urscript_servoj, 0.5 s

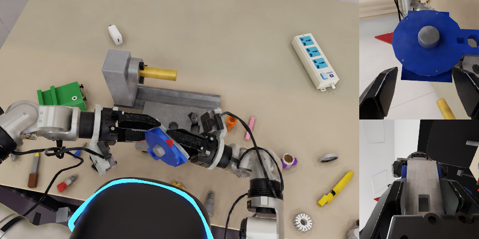R joints -48 -14 4 38 75 81 56, 267 49 183, -7 92 38, 5 39 -92, 40. L joints -63 89 -60 -9 19 -48 7, 263 84 199, 33 -89 -32, 3 35 -94, 69. Camera 46 -38 710, 44 13 -89, 28 -96 0
servoj([-0.8446, -0.2399, 0.0735, 0.6590, 1.3014, 1.4221, 0.9851]) # right
rq_move(130) # right
servoj([-1.1068, 1.5522, -1.0472, -0.1552, 0.3234, -0.8340, 0.1160]) # left
rq_move(40) # left

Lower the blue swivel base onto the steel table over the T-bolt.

servoj([-0.8443, -0.2375, 0.0735, 0.6570, 1.3014, 1.4212, 0.9824]) # right
rq_move(255) # right
servoj([-1.0873, 1.6516, -1.0290, -0.0699, 0.3617, -0.9987, 0.2167]) # left
rq_move(38) # left
